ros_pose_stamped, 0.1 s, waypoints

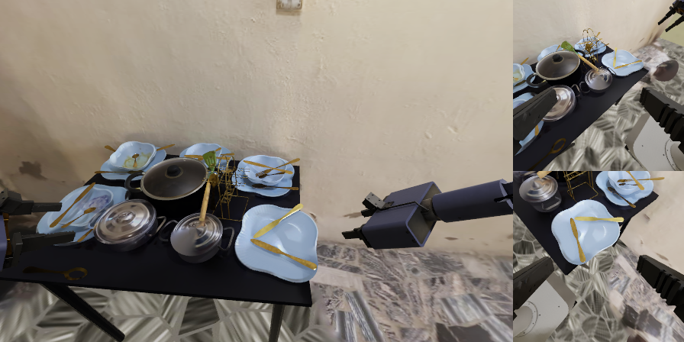R 675 -231 218, 43 42 -80, 69 -72 -1, 82. L 596 336 321, 58 -58 -57, -70 -71 0, 82. Base. Camera 359 1 626, 78 0 -63, 0 -100 0
right_pose: {position: {x: 0.6747, y: -0.2307, z: 0.2183}, orientation: {x: -0.880, y: -0.351, z: -0.295, w: 0.124}}
right_gripper: {position: 0.0820}
left_pose: {position: {x: 0.5965, y: 0.3365, z: 0.3212}, orientation: {x: 0.821, y: -0.335, z: 0.426, w: 0.177}}
left_gripper: {position: 0.0820}
base: {forward: 0.0000, left: 0.0000, turn_left: 0.000}

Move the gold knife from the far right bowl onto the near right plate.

right_pose: {position: {x: 0.6740, y: -0.2311, z: 0.2174}, orientation: {x: -0.882, y: -0.350, z: -0.293, w: 0.121}}
left_pose: {position: {x: 0.5967, y: 0.3371, z: 0.3209}, orientation: {x: 0.825, y: -0.331, z: 0.424, w: 0.172}}
base: {forward: 0.0050, left: -0.0014, turn_left: 0.004}
